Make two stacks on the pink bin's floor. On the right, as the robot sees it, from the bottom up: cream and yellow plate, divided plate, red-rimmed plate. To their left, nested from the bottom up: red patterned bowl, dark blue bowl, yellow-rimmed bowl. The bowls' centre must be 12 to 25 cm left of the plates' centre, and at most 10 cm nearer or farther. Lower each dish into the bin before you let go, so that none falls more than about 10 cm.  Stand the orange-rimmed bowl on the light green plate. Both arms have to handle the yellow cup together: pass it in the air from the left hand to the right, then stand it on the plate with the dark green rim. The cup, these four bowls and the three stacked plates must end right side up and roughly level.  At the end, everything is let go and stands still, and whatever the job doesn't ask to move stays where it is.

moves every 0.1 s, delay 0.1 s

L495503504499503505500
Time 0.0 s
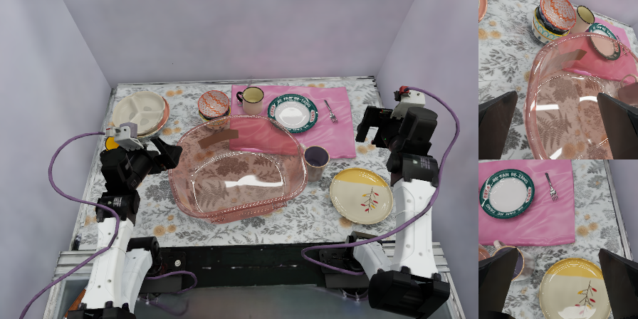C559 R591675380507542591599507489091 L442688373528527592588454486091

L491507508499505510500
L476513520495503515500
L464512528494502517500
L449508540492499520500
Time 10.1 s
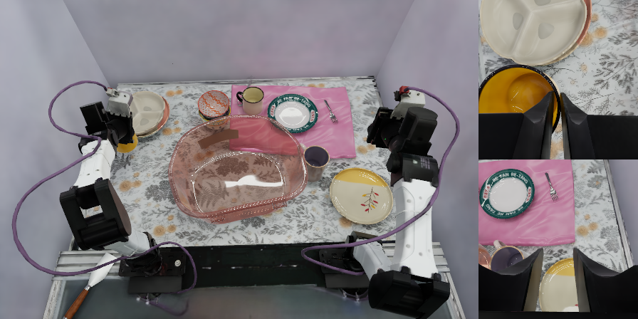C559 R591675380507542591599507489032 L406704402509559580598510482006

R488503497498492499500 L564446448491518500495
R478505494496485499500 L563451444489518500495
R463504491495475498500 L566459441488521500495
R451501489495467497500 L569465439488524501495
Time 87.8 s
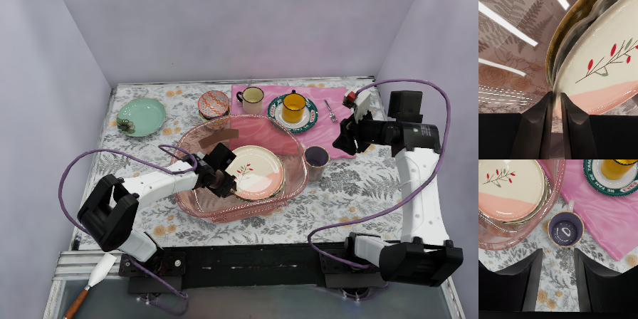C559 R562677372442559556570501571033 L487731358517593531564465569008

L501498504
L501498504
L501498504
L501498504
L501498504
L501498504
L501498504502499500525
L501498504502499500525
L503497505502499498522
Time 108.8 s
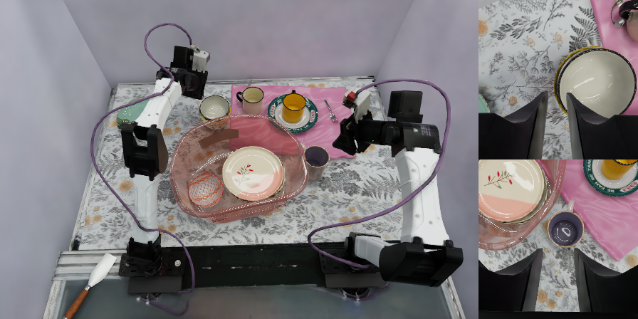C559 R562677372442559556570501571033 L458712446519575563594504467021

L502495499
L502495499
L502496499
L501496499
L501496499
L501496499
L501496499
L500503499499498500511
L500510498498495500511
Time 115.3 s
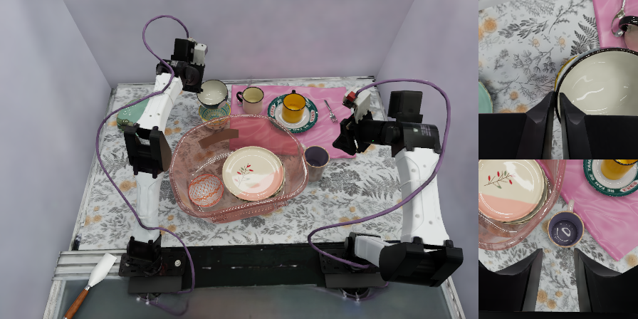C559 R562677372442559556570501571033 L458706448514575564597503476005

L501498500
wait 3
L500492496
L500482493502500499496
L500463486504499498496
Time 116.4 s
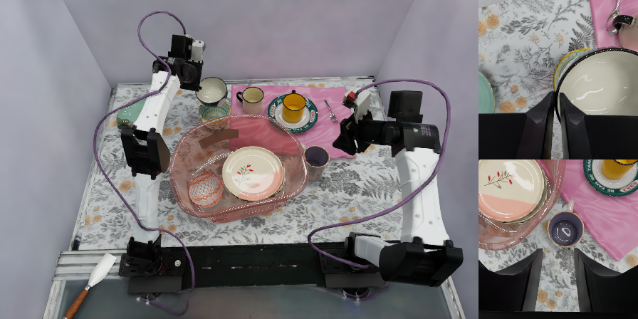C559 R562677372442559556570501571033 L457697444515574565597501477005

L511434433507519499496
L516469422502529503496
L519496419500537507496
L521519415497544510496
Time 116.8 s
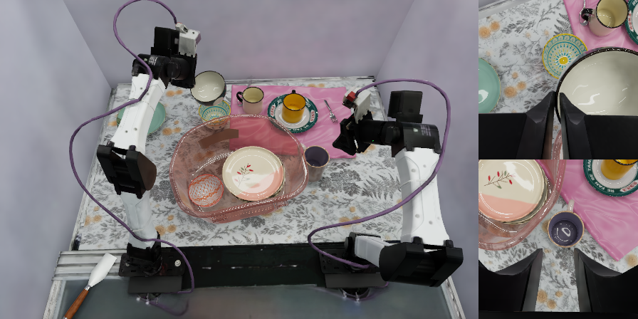C559 R562677372442559556570501571033 L459677424527569567593500463005

L523525415499549510496
L523528418500553510496
L521534418500555510496
L519542425500556509496
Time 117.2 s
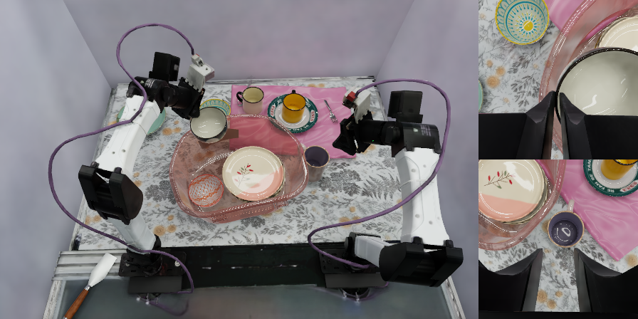C559 R562677372442559556570501571033 L464685399545575548569505428005

L516553430499557509496
L513561440499556509496
L511564448499554508496
L509560462501543506496
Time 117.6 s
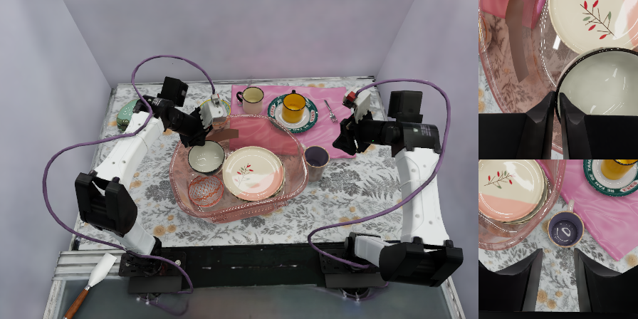C559 R562677372442559556570501571033 L468699382555581522526508404005

L508556473501533503496
L506554482499521501496
L505551489498512500496
L504544490497507499496
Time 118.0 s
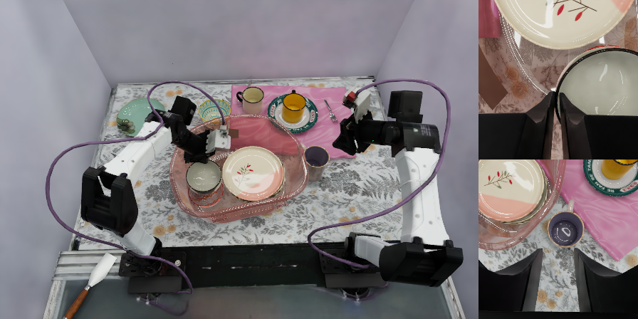C559 R562677372442559556570501571033 L469714375555583508498511401005

L504538488496505499496
L503526486495505499496
L502519484494505500496
L501515484493505500496
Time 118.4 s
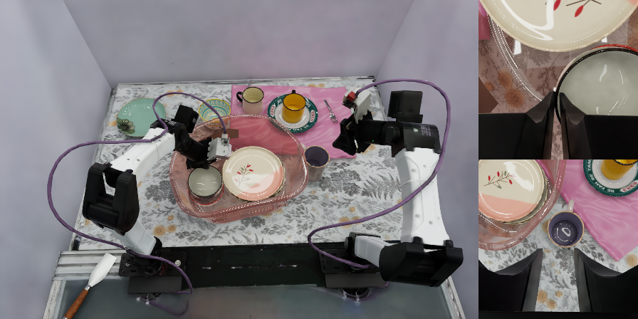C559 R562677372442559556570501571033 L469721375555583508496511401005

L501515484493504500496
L501515484493504500496
L501515484493504500496
L501515484493504500496
L501515484493504500496
L501513485493504500496
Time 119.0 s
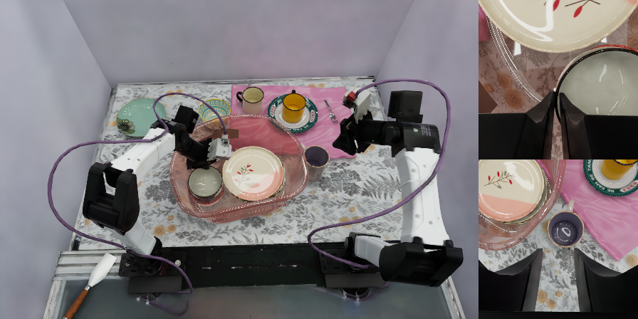C559 R562677372442559556570501571033 L470722375555583506495511401005

L500509488495503500496
L500503493497502500496
L499500495
L500499496
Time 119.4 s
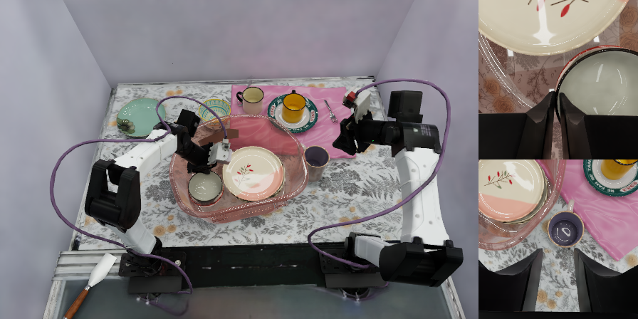C559 R562677372442559556570501571033 L470725372555583501492507401005

L499499497
L499499498
L499498499
L500498500
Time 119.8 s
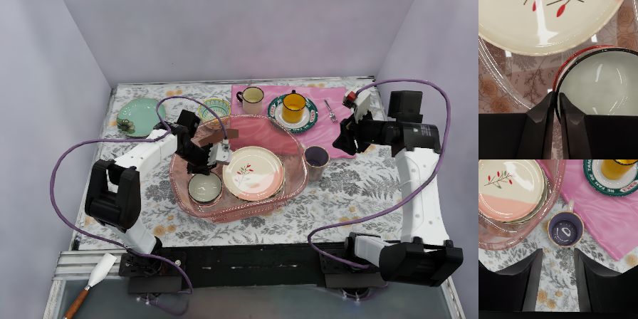C559 R562677372442559556570501571033 L470726371555584500492505400005

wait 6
L500498501
L500498501501500500517
L500498501501500500517
L500498501501499500515
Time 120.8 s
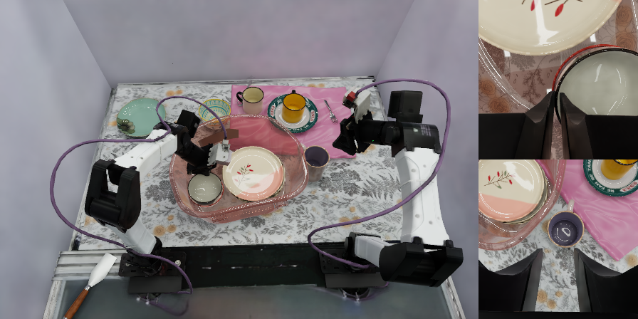C559 R562677372442559556570501571033 L470726371555584499492504400012

L500498503
L500498503
L500498503
L500498503
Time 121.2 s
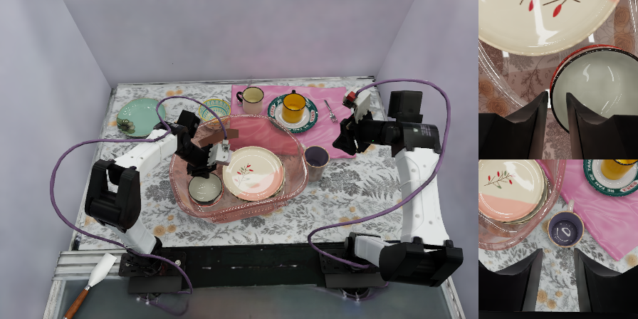C559 R562677372442559556570501571033 L470726370555583499492504400020

L500499502
L499500501501500501500
L498493498499500501500
L496486495497499502500
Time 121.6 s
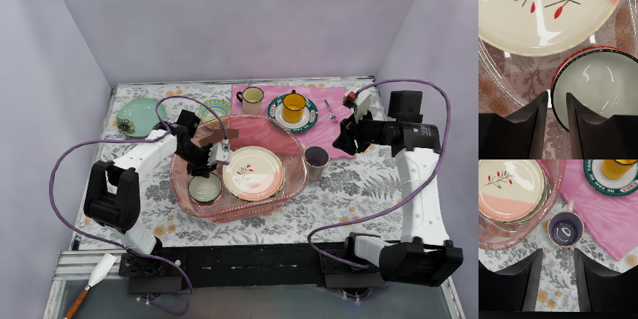C559 R562677372442559556570501571033 L470725371555583500492505400020

L496468500496492501500
L496453506495486500500
L494443518495475498500
L491440526494466497500
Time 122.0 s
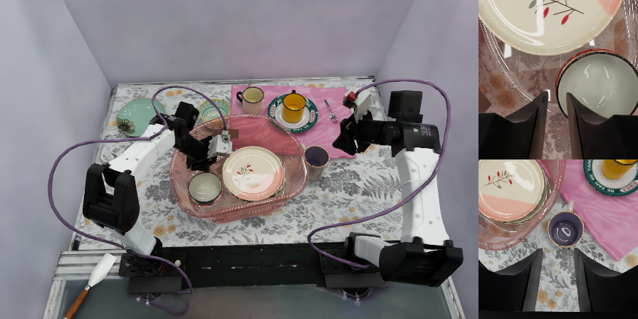C559 R562677372442559556570501571033 L471714373557582503499505400020

L486447537493459496500
L482453546492455496500
L477467560490453497500
L473483571487451497500
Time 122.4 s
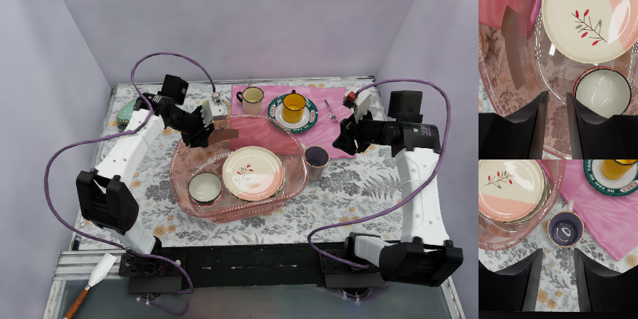C559 R562677372442559556570501571033 L470693385559577524533505406020

L468504580485450498500
L466517582484449498500
L467529581486449497500
L468537580488448497500
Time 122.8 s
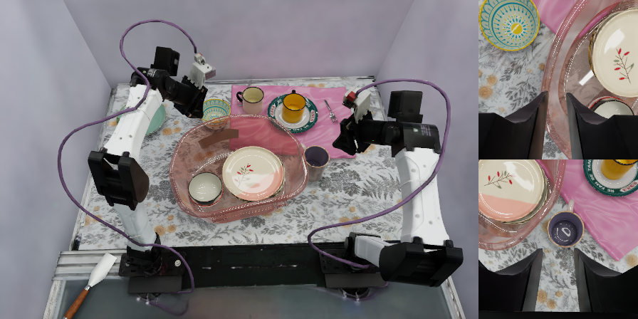C559 R562677372442559556570501571033 L464689409548578541571493430020

L470548576490449496500
L471552578493449496500
L474551570496454497500
L476547564498459498500
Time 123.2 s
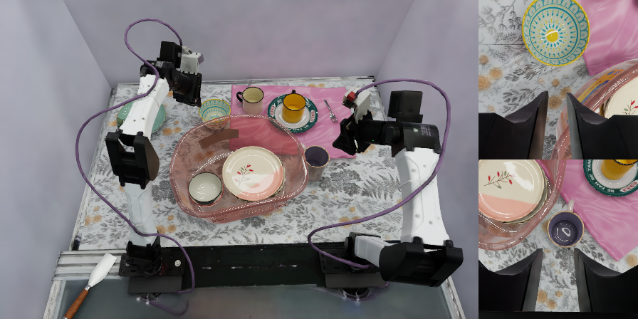C559 R562677372442559556570501571033 L458702428531582548593483469020

L481537547500469500500
L485529535502478501500
L486518523503485502500
L487511518504490502500
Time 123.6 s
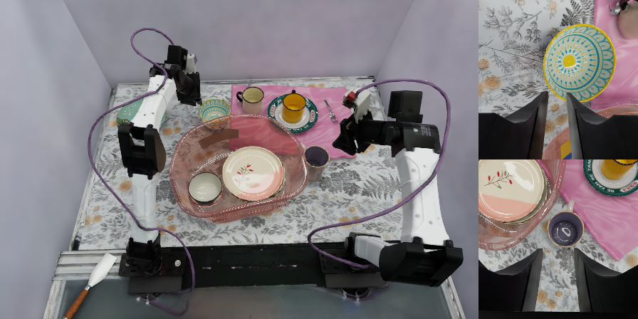C559 R562677372442559556570501571033 L457712439520583551598480494020

L488512514503493503500
L488513511501495504500
L488515509500496504500
L488515508500496504500
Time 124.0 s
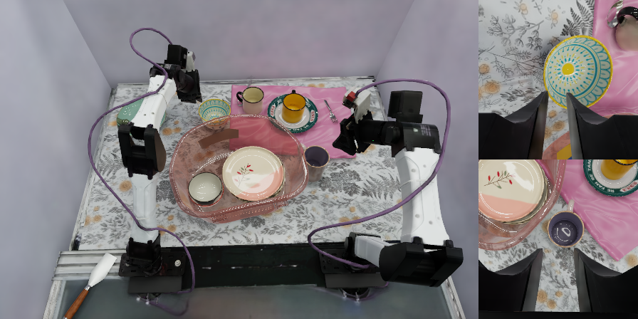C559 R562677372442559556570501571033 L456711441519582554598479498020

L489514508500497503500
L491514506499497503500
L493512503
L497508500
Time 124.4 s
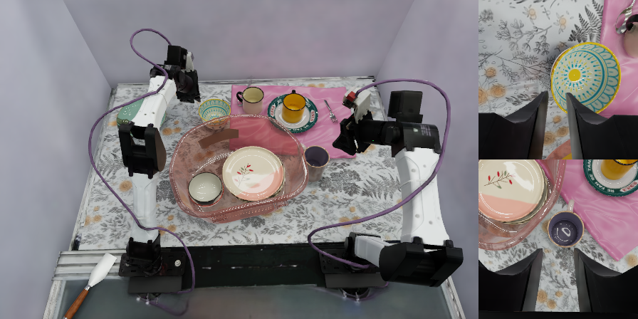C559 R562677372442559556570501571033 L454714443515582556598482500020

hold
L502497499
L502496498
L502496499
L502496499
L501497499
L501496499
L502497499
L502497499
L501497499
L501497499
L501496497500496500512
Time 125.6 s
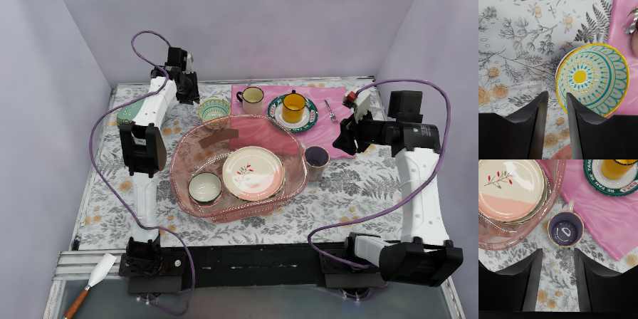C559 R562677372442559556570501571033 L453716443514583555599483501020

L501496494500491501512
L500497490499483503508
L499497487499477505500
L503497490502480505500
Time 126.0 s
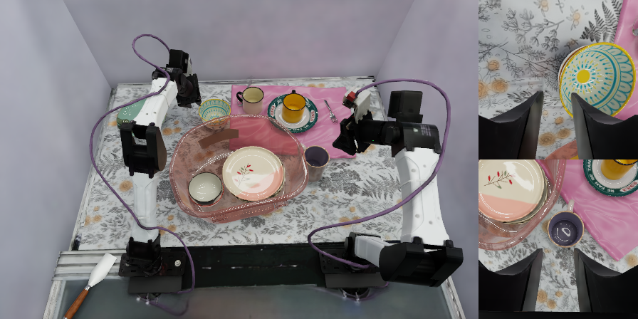C559 R562677372442559556570501571033 L452719441508585553598484511031

L503500493503484504500
L500505498504489503500
L497508504505492502500
L498508506506495502500
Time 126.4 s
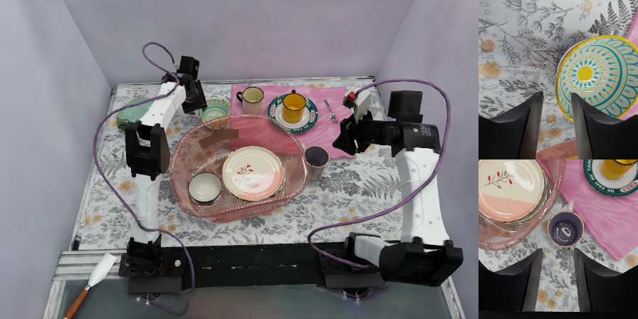C559 R562677372442559556570501571033 L455724438498586550596489524031

L500506507506497501500
L501498507506498501500
L502491507506498501500
L501488506506499501500
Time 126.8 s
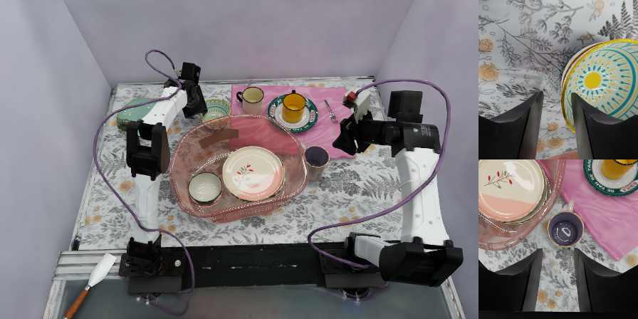C559 R562677372442559556570501571033 L454729438496586551596489526031

L501489504505499501500
L501490503504499501500
L500490502504499501500
L500490502503499501500
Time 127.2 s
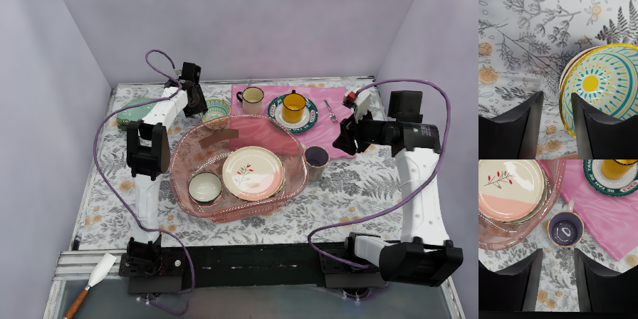C559 R562677372442559556570501571033 L454729439495585552596489527031

L500490501
L500492502
L500495501
L500498501
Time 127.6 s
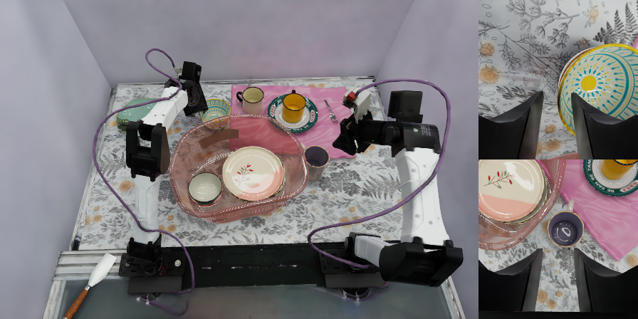C559 R562677372442559556570501571033 L454727439494584554596489527031

hold
hold
hold
L500500501500500500469
L500500500500501500469
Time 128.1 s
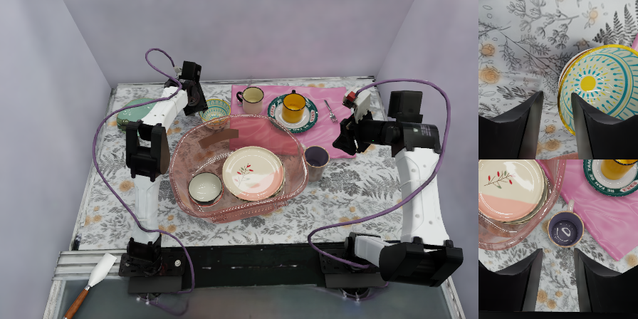C559 R562677372442559556570501571033 L454726439494584554596489527026

L500500501500501500480
hold
hold
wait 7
L502492502501500499498
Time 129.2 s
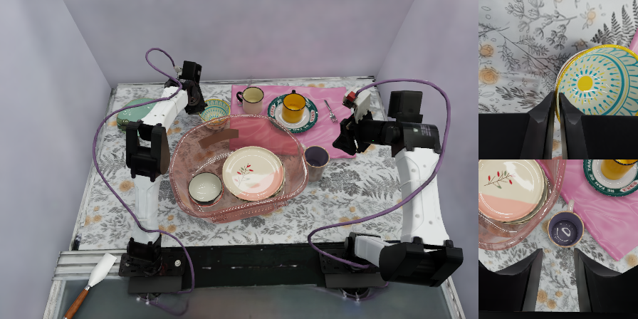C559 R562677372442559556570501571033 L455726439494583555596489527003

L503483505503500498498
L504468505504500498498
L503455505504500498498
L503453504504500498498
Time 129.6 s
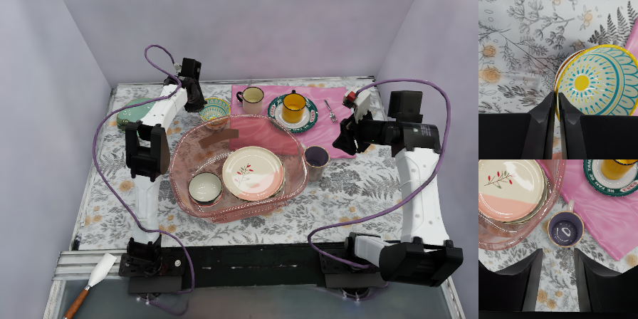C559 R562677372442559556570501571033 L455722440495583555596489526003

L502458504503499498498
L502482500
L501500497497499499498
L501513498496499499498
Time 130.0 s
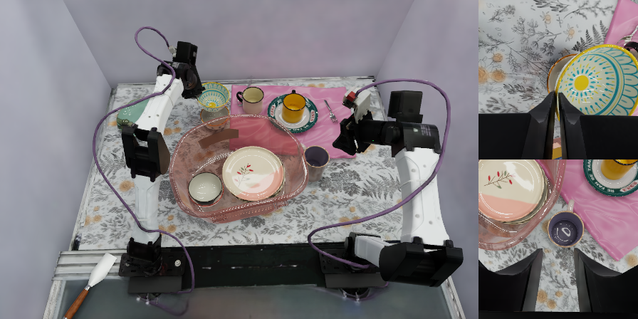C559 R562677372442559556570501571033 L455706441496579561596486525003

L501516499496499499498
L502514502
L503513504
L503511504
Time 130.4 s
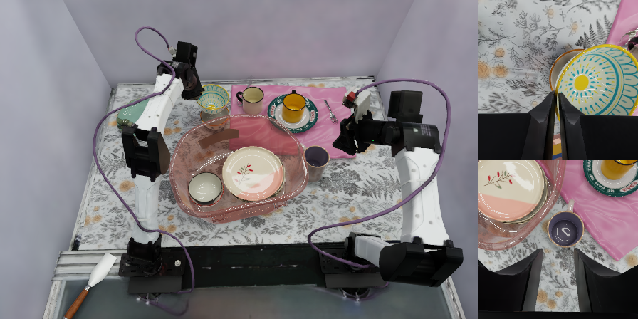C559 R562677372442559556570501571033 L455707440495581558596487526003

L503507504
L502500503
L502496503502499498498
L502495503503499498498
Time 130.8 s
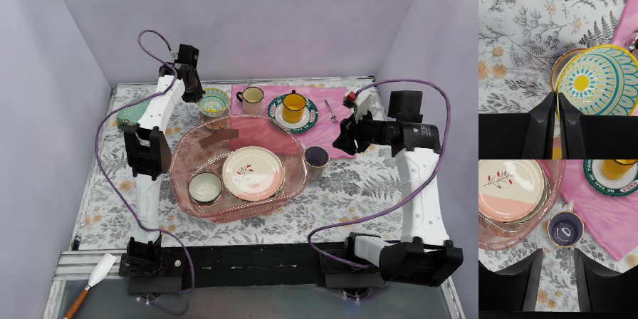C559 R562677372442559556570501571033 L455710440495582556596488526003

L501495503
L501496502
L500497499
L500498498
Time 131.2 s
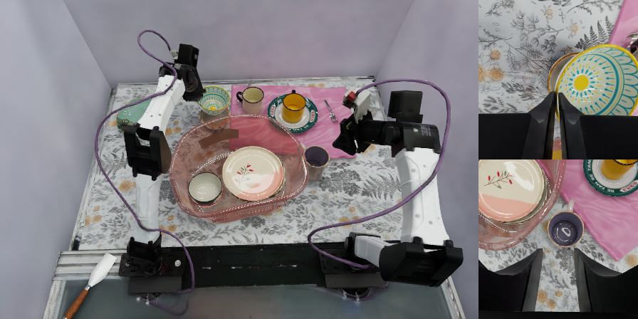C559 R562677372442559556570501571033 L455710442495581558595486527003

L499496497
L499494498
L500492499
L500491499
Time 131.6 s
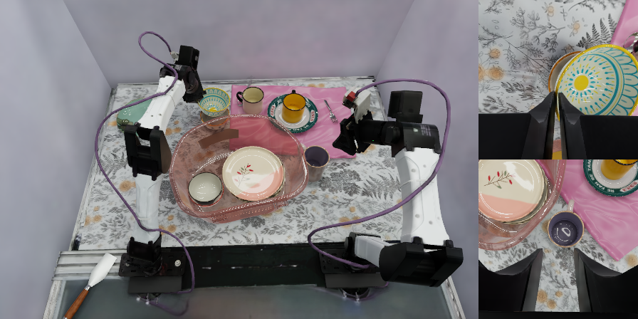C559 R562677372442559556570501571033 L455712441495582557595487527003

L500491499
L499491499
L500492499
L500496500
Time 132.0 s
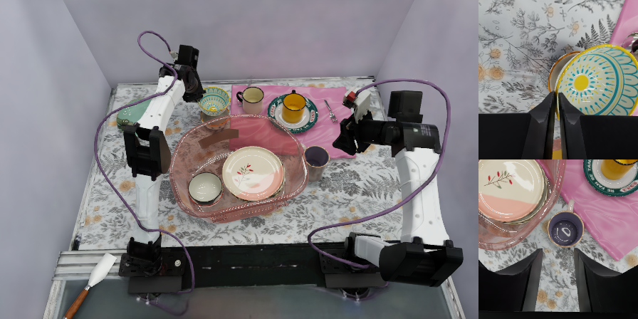C559 R562677372442559556570501571033 L455710441495581558595486527003

hold
L500504500
L500504500
L498494501500501500498
L497485501502501500498
L494464501505502500498
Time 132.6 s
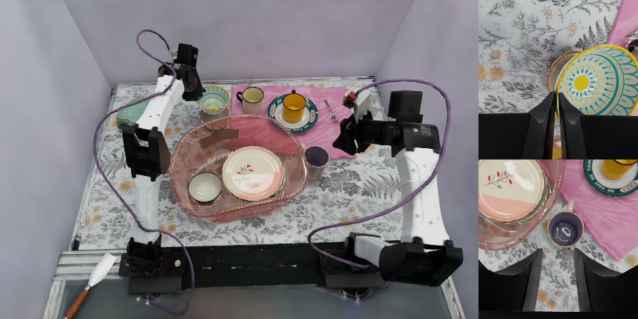C559 R562677372442559556570501571033 L455708441496581559595486527003

L492445502509503499498
L491428495511507499498
L490422488511511499498
L495429469507520500498
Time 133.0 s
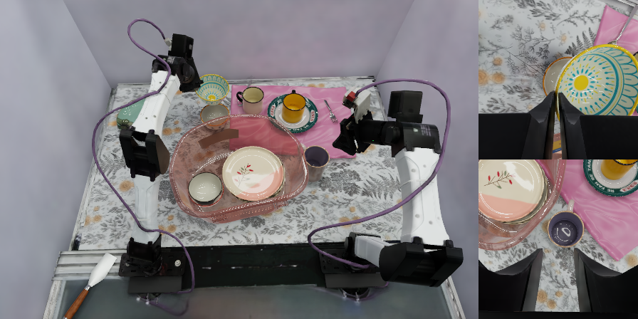C559 R562677372442559556570501571033 L455695442499576565596481523003

L502436455504527501498
L511453436499537502498
L519467425495543503498
L524490420491549505498
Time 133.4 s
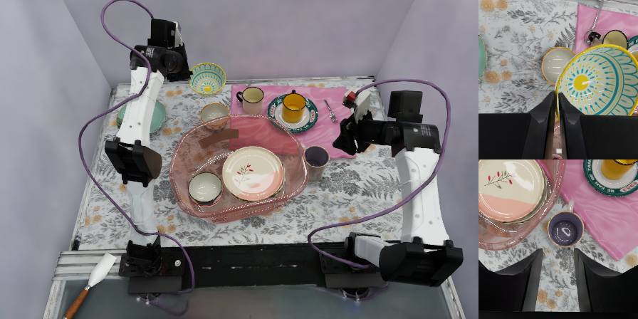C559 R562677372442559556570501571033 L455673430515570569598479499003

L526507419489552506498
L525526422488554506498
L525535424488556506498
L522543429490556505498
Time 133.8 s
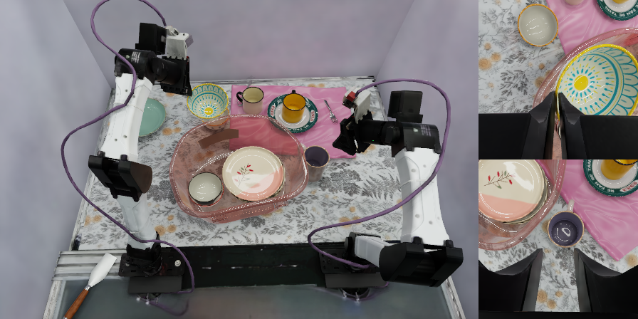C559 R562677372442559556570501571033 L459671408539576552589483459003

L522546433493557503498
L521553437495559501498
L520557440496560500498
L519558446498558498498
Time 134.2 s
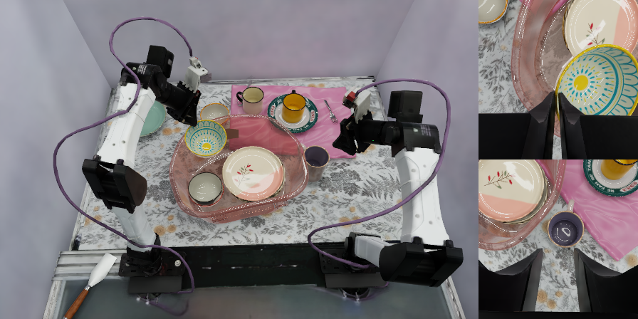C559 R562677372442559556570501571033 L463684390553582523560483422003

L517558450498555498498
L514555461499543497498
L512550473499532497498
L509546482498519496498
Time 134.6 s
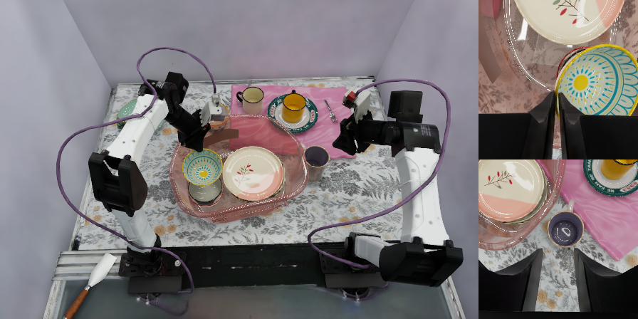C559 R562677372442559556570501571033 L466702378555584497519484403003

L508541489497511496498
L507534489495506496498
L507528488494504496498
L506518487493504496498
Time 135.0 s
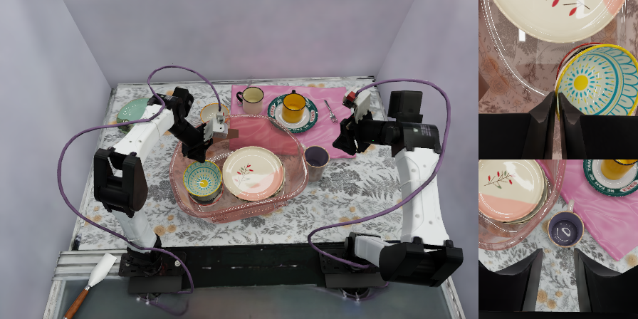C559 R562677372442559556570501571033 L467714376555583492509485402003

L505511485492504497498
L504506486493503497498
L504506486493503498498
L504506486492503498498
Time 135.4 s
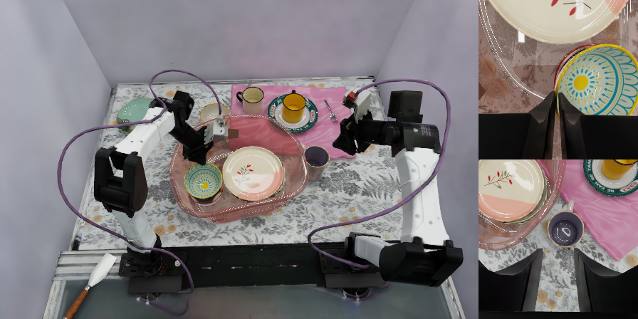C559 R562677372442559556570501571033 L467716376555583492509485402003

L504505486492503498498
L504505486492503498498
L504505486492503498498
L503506487492503498498
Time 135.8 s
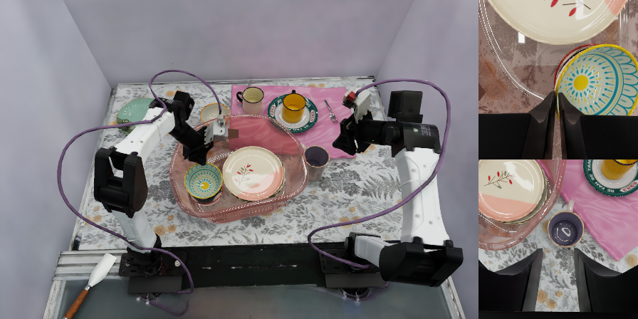C559 R562677372442559556570501571033 L467716376556583492508485401003

L502506488493502499498
L501506492494501500498
L500506494495500500498
L500506494495500500498
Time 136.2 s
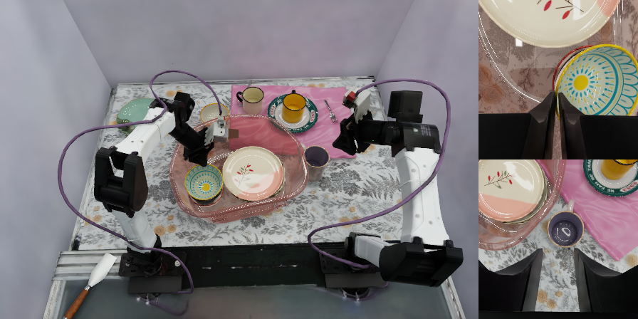C559 R562677372442559556570501571033 L468716374557582489505483402003

L500503496497500500498
L500501497
L499500498
L499500498
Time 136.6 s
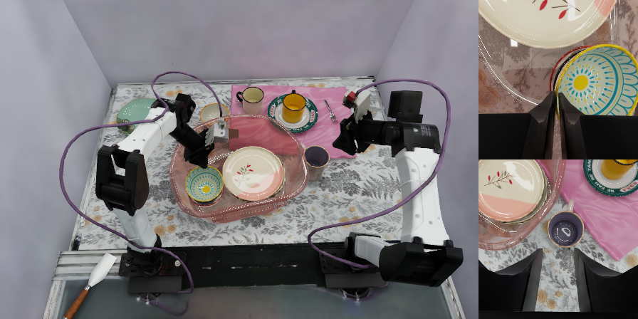C559 R562677372442559556570501571033 L468717373557581486505480402003

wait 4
L500500499500500500519
L500500500500500500519
L500500500500500500517
L499500503
L499500504
